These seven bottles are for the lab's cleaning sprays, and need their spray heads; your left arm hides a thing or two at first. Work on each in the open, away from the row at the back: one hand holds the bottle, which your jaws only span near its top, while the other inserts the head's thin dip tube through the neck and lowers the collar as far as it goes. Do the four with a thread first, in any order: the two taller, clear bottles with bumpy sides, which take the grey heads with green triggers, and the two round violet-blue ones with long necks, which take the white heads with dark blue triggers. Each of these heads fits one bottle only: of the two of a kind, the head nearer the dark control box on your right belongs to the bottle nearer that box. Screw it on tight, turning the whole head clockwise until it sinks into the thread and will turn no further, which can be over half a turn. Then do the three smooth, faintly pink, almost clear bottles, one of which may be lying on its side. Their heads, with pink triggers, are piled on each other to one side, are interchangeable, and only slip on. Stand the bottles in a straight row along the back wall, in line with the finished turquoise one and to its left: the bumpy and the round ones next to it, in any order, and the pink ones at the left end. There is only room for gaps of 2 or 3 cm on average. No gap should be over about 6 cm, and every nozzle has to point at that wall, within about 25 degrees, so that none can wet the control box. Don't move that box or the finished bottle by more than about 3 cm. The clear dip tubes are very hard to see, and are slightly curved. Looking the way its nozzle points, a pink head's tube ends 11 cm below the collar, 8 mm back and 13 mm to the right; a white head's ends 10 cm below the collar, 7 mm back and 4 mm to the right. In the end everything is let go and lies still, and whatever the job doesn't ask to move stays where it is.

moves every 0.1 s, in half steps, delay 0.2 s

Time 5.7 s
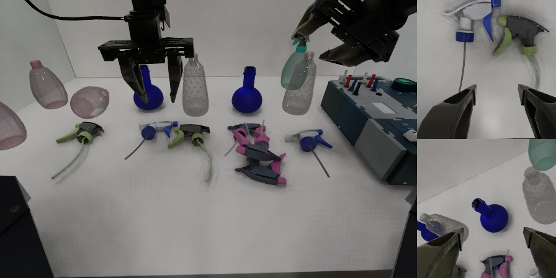C537 R555531363476548584587549497069 L483553344502600500600498504046

R520532507511510488500 L548526509502494501500
R522536511513510482500 L555530514502490501500
R523534510513510482500 L554526511502490501500
R527534510515512476500 L542516507503494500500
R528536516519514472500 L535508506504494498500
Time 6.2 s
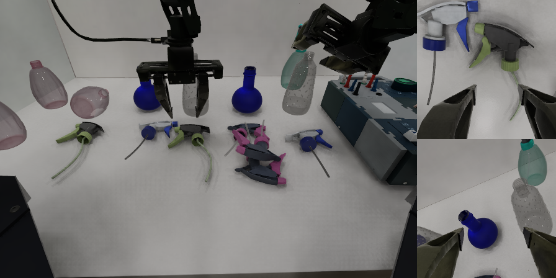C537 R558537368487539591591541496069 L495564346499600499599501511046

R526532519521514466500 L522498504
R524528521521514466500 L513488502
R519516512515510476500 L507484500
R518514509512510477500 L506484499
R518512509514508475500 L506482499
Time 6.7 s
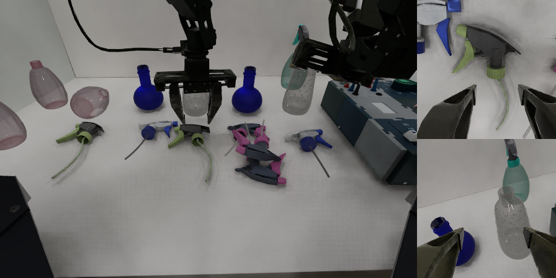C537 R562543373502527596597522492069 L498566347499600499599501514046

R515512506514508475500 L504484501
R514508501508506483500 L503486500
R513508500508506483500 L501490498
R514508501509508482500 L500494500
R513508502510508480500 L495500496
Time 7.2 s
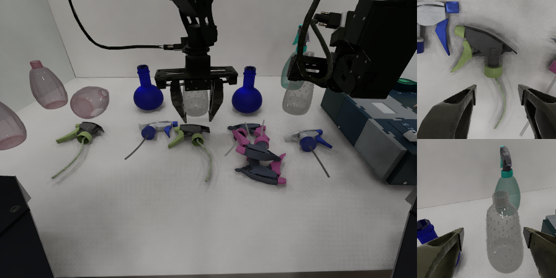C537 R564545376508519598599510489069 L499564347500600501599500514046

R514506501508506483500 L498500496
R513506500506506485500
R514502495503506490500
R509498494502504494500
R509498492
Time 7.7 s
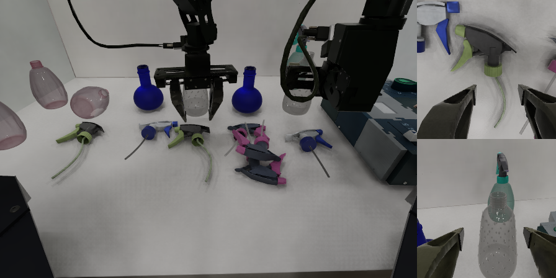C537 R565546378514512598599501486069 L499564347500600501599500513046

R507500490
R507500490
R509500492
R505502494
R503502492
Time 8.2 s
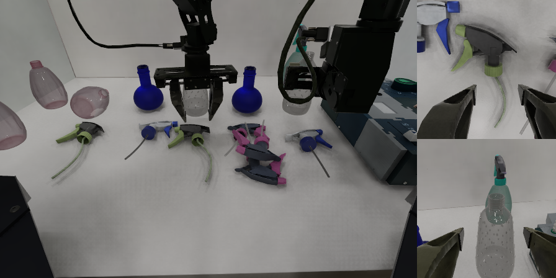C537 R566546378515511598599501485069 L499564347500600501599500513046

R504500495
hold
hold
hold
hold
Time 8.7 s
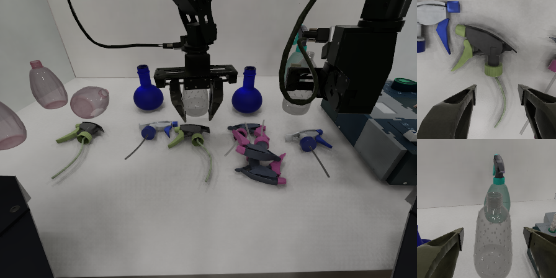C537 R566546377515512598599500485069 L499564347500600501599500513046

R502502507 L500508500
R505504514 L499514502
R507508530 L499534502
R509516544 L494552501
R510518557 L493562500
R510520563 L494566498
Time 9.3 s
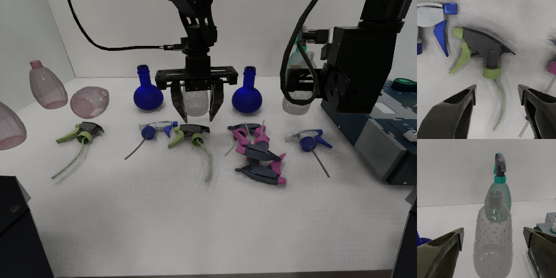C537 R567548381514512598599499486069 L499568348501600502599499514046

R509516554 L493558500
R506514545 L494550498
R504510531 L495538496
R500506523 L496528499
R501502516 L496520499
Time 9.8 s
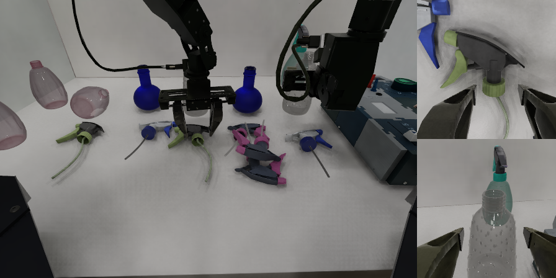C537 R568552388514513598599499486069 L499577348501600501599499514046

R502498514 L498514499
R503496512 L497512500
R502496511 L496512499
R500494513 L497506500
R502494511
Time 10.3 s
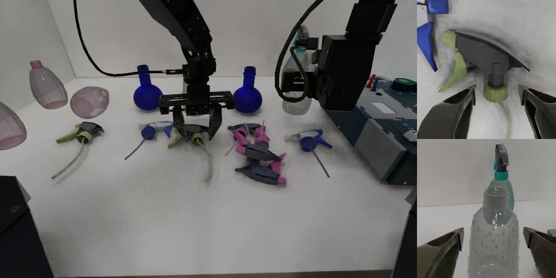C537 R568553389514513598599499486069 L499579347500600501599500513046

R502496507502500501460 L499502502500498500460
R501498506502500501460 L499502502500498500460
R500500503500500500460 L499500502500498500468
R499498502500500500460 L500500503500498500475
R500500500500500500460 L499502502499500502475
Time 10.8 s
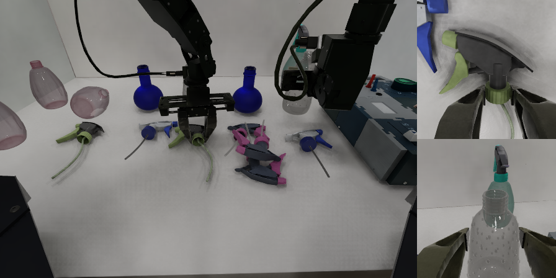C537 R568552390514512598599499486056 L499579347500600501599500513025

L500500503500500500475
R499490502 L500494503
R500484500 L499488502
R500468500 L499474502
R500456500 L499458502
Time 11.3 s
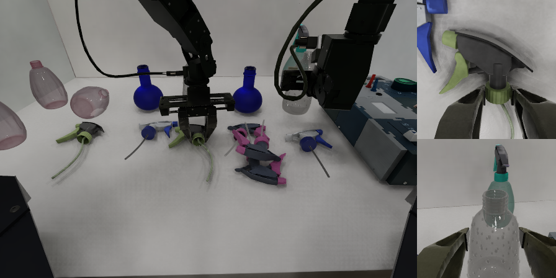C537 R568552391514513598599499486055 L499579347500600500599500513025

R502464497 L502454501
R502474494 L504458505
R503484492 L500468503
R502486494 L499472502
R502490494 L500472503
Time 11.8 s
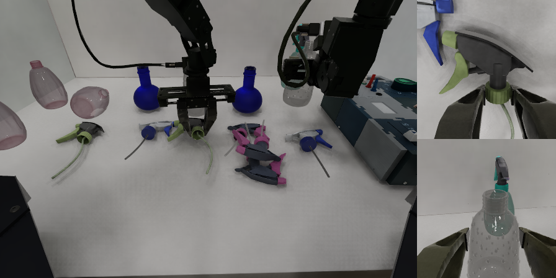C537 R568546391514512598599499486055 L499573347499600500599501513025

R502490494 L499474502
R504494495 L499474502
R504496495 L500476503
R502494494 L502482501
R502494494 L502486501
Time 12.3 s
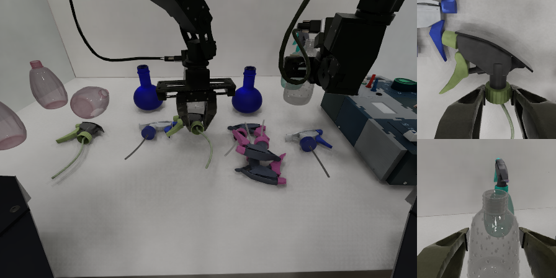C537 R568545391514512598599499486055 L499570347499600500599501513025

R501496496 L503488502
L500488503
L503488502
L502492501
L498496499
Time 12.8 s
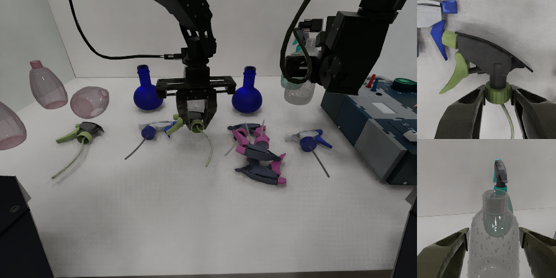C537 R569545391514512598599499486055 L499569347500600500599500513025

hold
hold
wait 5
R491494496500496500490 L499490502
R480488493500492500490 L502480501
R455474484502482501490 L499466502505504496490
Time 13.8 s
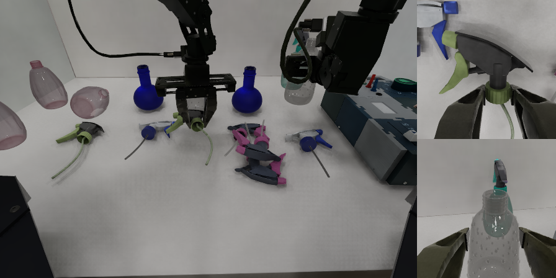C537 R569545390514512598599499486055 L499568347500600501599500514026

R435466477500474500490 L500458503512508494490
R443472480500476500490 L500468503509508494490
R443472480500476500490 L500474503512510494490
R438468476500474500490 L499474502516514492490
R429464472500470500490 L499470502520516490490
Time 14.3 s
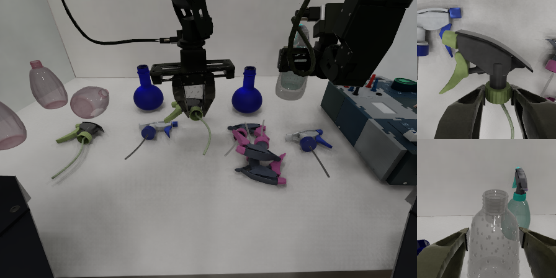C537 R559539387500512599600500500055 L498561348503600506599496511026

R424464471501468498490 L500472500521520488490
R423464470501468498490 L502474501521520488490
R427466471500468500490 L503476500521520488490
R421476469500466500490 L502476501524520488490
R420488467498466499490 L501474498524522488490
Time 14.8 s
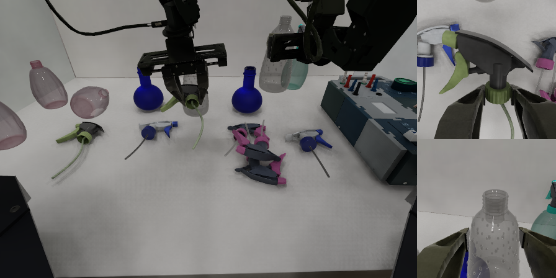C537 R543530381478510597597500523055 L496555349513597521599487498026

R426496469498470499490 L501478498522522491490
R429512472499470502490 L503478500522520491490
R427526471499468502490 L503478500521520488490
R429536472500470500490 L503476500521520488490
R424542471500470500490 L502476501523518490490
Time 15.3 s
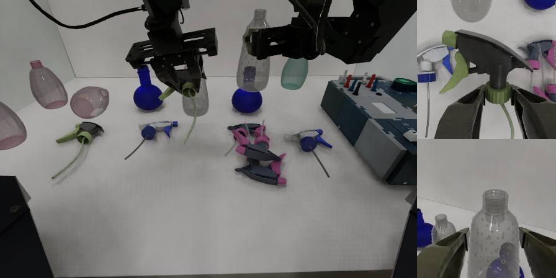C537 R528529374456511589590499544055 L496548350525590535596480482026

R422544474499470502490 L498478503523518490490
R421544476499468502490 L499476504523518490490
R422544474499468502490 L495476506523518490490
R423546473500468503490 L495474504524518488490
R428544476500472503490 L495476506523514490490
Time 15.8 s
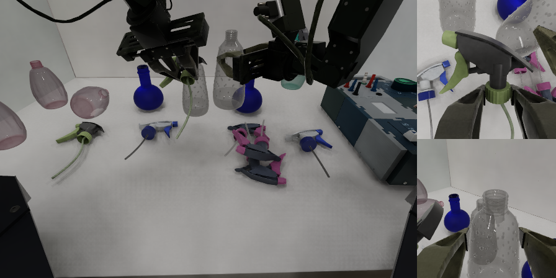C537 R513538368437512577577498563055 L495542350539580545591476466026

R436548479500476503490 L495470506527516488490
R442552481499478502490 L494466505531520486490
R460550487499484502490 L494460505535520484490
R476544492499490502490 L494458505535520484490
R488534499 L495456506536520485490
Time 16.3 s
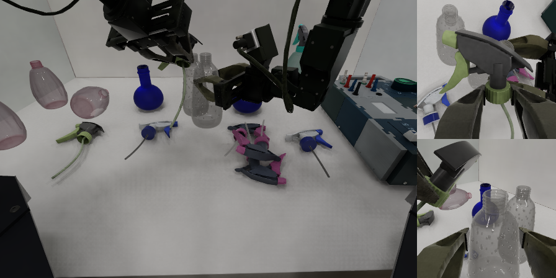C537 R501548363425511565565499576055 L494532351555561556581475447026

R492522501 L495456506536520485490
R495514504 L494458505536520485490
R494510501 L492456507536520485490
R495506504 L492454507536518485490
R496506505 L494452505536518485490
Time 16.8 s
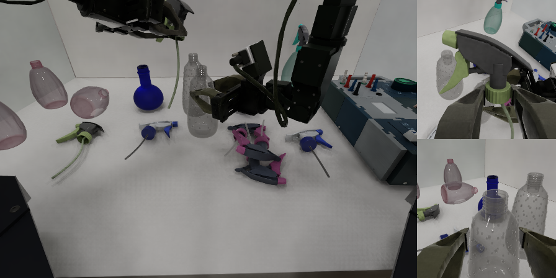C537 R500552362424511564564499577055 L492521353569538561571482432026

R495506504 L493456502534516485490
R495506504 L494462505530514487490
R498502503 L495474504523510490490
L498492503512506494490
L498498503508506496490
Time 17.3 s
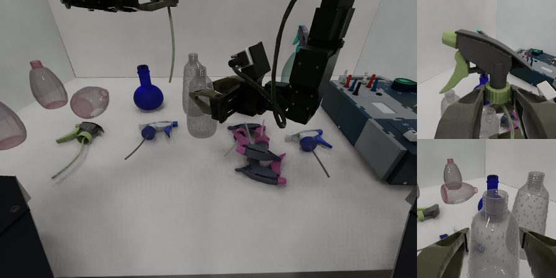C537 R500552363424511564564499577055 L490510353579514560561494421026

L498498503508506496490
L495496506510504497490
L499496504510504497490
L498502506507504498490
L498500506506504495490
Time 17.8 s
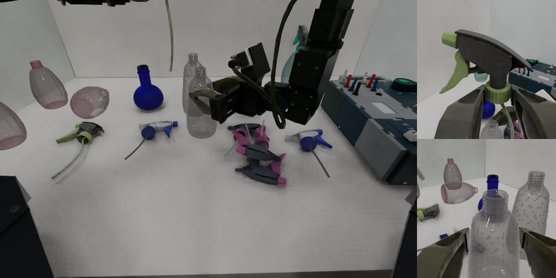C537 R500552363424511564564499577055 L490506353582505557557499418026

L497498508506504495490
L500502507
L500508507
L501510508
L501510508
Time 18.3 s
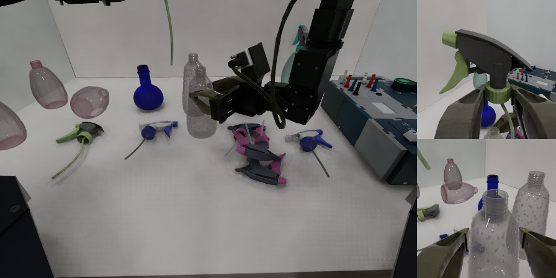C537 R500552363424511564564499577055 L489504353583500555555501417026

L501510508
L501510508
L500506507
L501502506
L500498503
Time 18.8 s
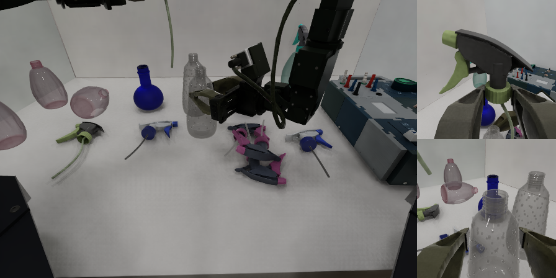C537 R500552363424511564564499577055 L490505354583501555555500417026

hold
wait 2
L506500505
L514502511
L530502520
L542502524499502502490
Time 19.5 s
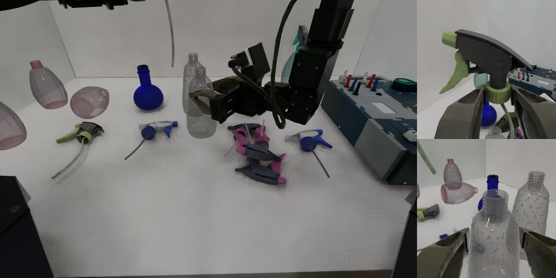C537 R500552363424511564564499577055 L490505356583500556556500417026

L537502520
L532500517
L526500515
L526500512
L524500511
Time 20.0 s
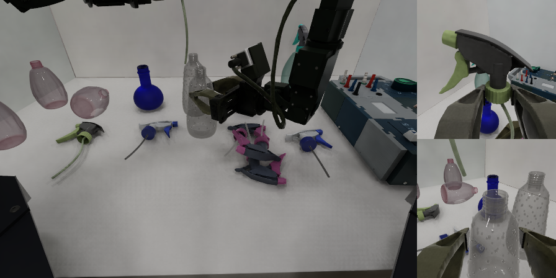C537 R500552363424511564564499577055 L497505361583501556556500417026

L521500508500500503490
L518498503
L516500505
L519500504
L516500505
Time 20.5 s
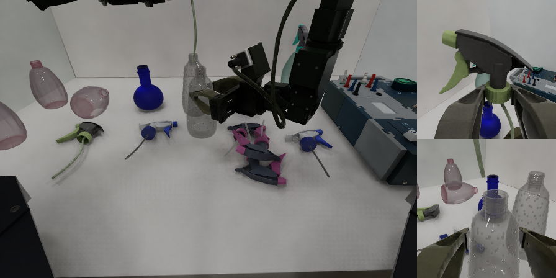C537 R500552363424511564564499577055 L500506363582502557557501418026

L513498500
L510498497
L506498495
L505498496
L506498495
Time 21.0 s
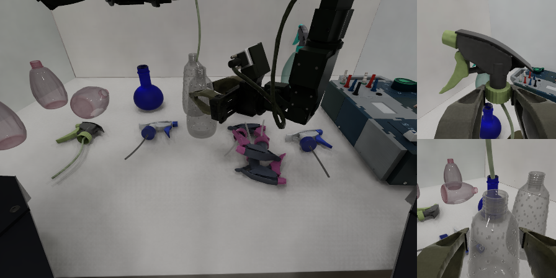C537 R500552363424511564564499577055 L501506364582502557557501418026

L506498495
L505496496
L503496500
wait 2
L501496498
hold
L498502499
L500504500500500497490
L500512500
L499522502498500496490
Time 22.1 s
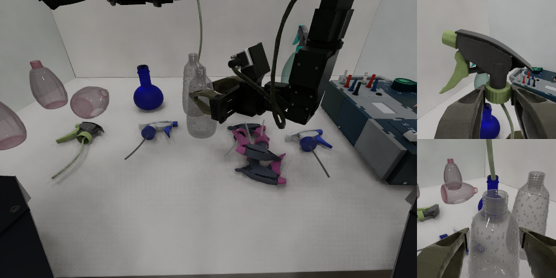C537 R500552363424511564564499577055 L502505364583501556556501417026

L499536502
L498544503
L495554506
L491560508
L488564513
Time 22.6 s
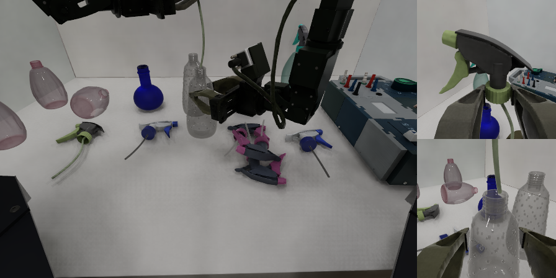C537 R500552363424511564564499577055 L503511365583499555555500417026

L484570518
L486546515
L488542509
L492544504
L491546506
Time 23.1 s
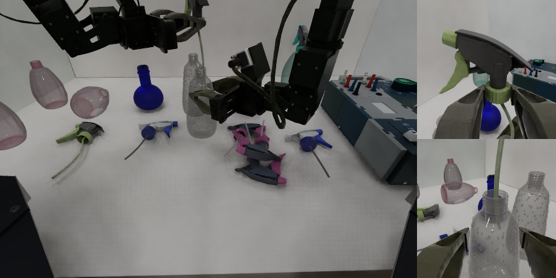C537 R500552363424511564564499577055 L502523366584500555555500416026

L492530504
L494526501
L497522498
L496524495
L498522493
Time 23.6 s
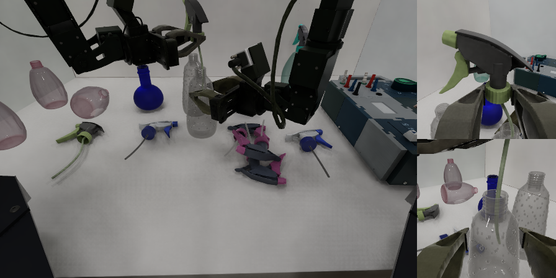C537 R500552363424511564564499577055 L501528367583500556556500417026

L498522493
L499520492
L500522490
L499516492
L499512492
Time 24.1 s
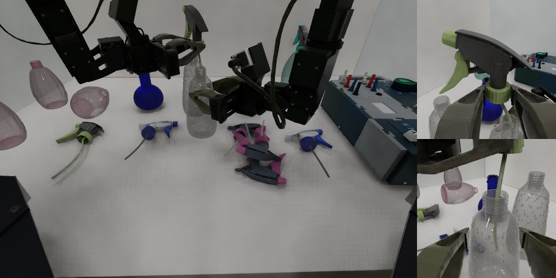C537 R500552363424511564564499577055 L502531366583500556556500417026

L496508495
L495508496
L495508496
L496508495
L496508495
L498504496
L498504496
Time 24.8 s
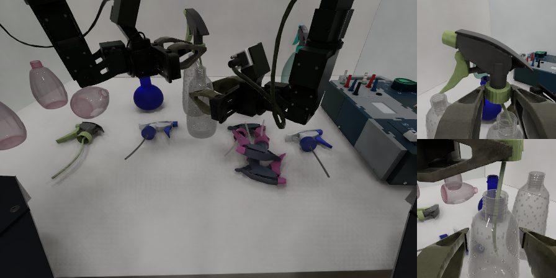C537 R500552363424511564564499577055 L502532366583499556556500417026

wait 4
L500504500
L501506496
L503512492
L504520488
L504524485
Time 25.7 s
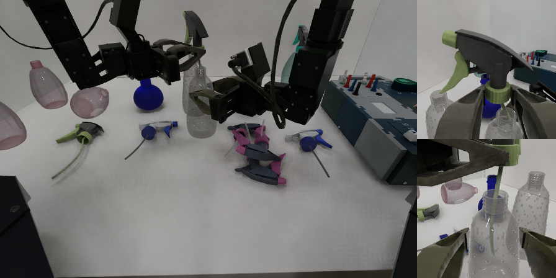C537 R500552363424511564564499577055 L501534365583500556556500417026

L504526488
L500528493
L501528496
L501524498
L502520501
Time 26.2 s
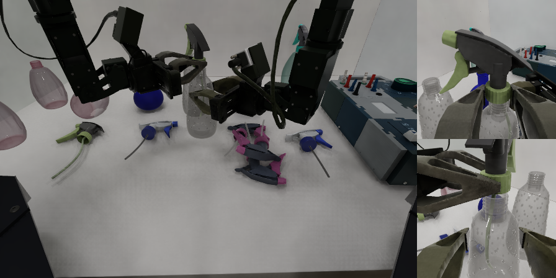C537 R499552363423511563564499577055 L502540362583501556556499417026

R502498504 L500518503
L502510504
R502498504 L502506504
L502504504
L500506503497500500525
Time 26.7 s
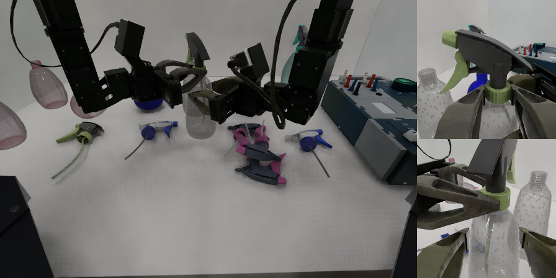C537 R499552362423511563563499577055 L502542362583499556556499417026

L500506503497500500525
L500504503499500502520
L507502498
L508500496
L508500493
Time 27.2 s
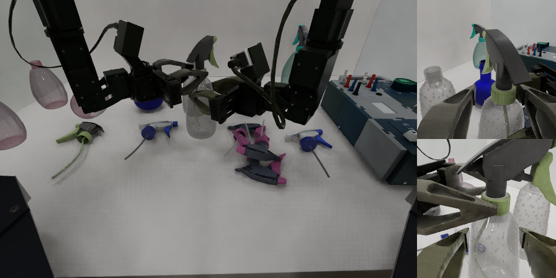C537 R500552363423511563564499577055 L501543364582500557557499418048

L508500493
L498496489
L489492482
L472482471499502502500
L452474467498500503500
L445466476492494507500
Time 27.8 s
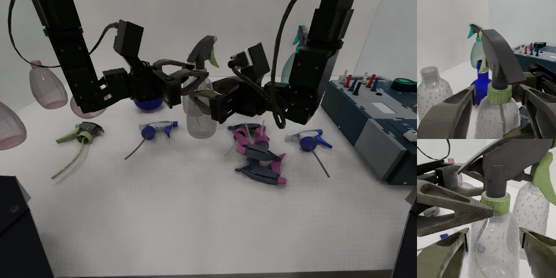C537 R500552363423511563564499577055 L501543360584502554554498416048

L446462489488488513500
L464466498480484517500
L478472506474482521500
L486476509472480521500
L491478508470480520500
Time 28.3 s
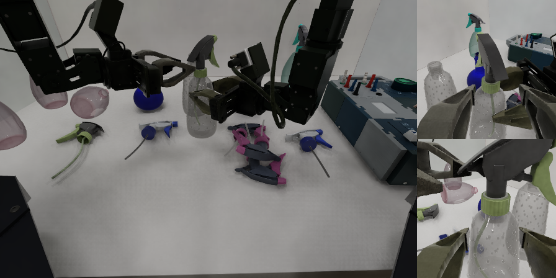C537 R500552363424511564564499577055 L494537356580518557558494419048

L492478511470476517500
L493478512469472514500
L496472515469470512500
L498472516467470508500
L498472516466470505500
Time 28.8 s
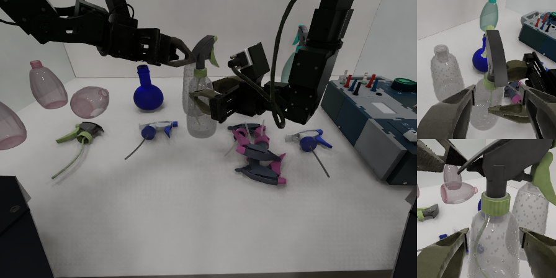C537 R500552363424511564564499577055 L494534355567544560571485431048

L497472518468468506500
L500470517468468506500
L502472514468468503500
L502472514467468500500
L502474514468468503500
